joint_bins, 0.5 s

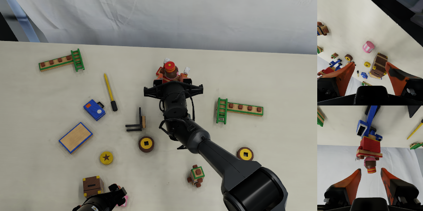R joints 30 114 -77 -83 27 -79, 483 -59 195, 87 6 -49, -8 100 -1, 56. L joints -77 72 -31 33 43 50, 141 112 101, 45 -9 -89, -47 82 -32, 87. Camera -17 -42 989, 46 2 -89, 4 -100 0

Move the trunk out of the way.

128 128 128 128 128 128 145 116 130 127 128 155 166 169
